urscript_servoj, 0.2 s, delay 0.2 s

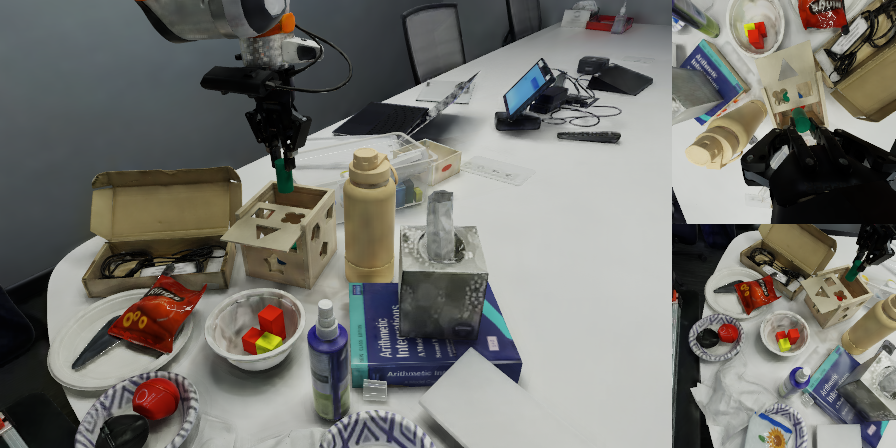R joints 16 21 5 -103 -6 123 23, 592 214 219, -3 -6 -100, -2 100 -6, 30. Camera 69 -349 558, 65 55 -53, 63 -78 -4
servoj([0.2819, 0.3667, 0.0910, -1.8054, -0.1065, 2.1382, 0.3936])
rq_move(169)

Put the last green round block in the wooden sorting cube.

servoj([0.2763, 0.4319, 0.1022, -1.7078, -0.1161, 2.0875, 0.3034])
rq_move(254)
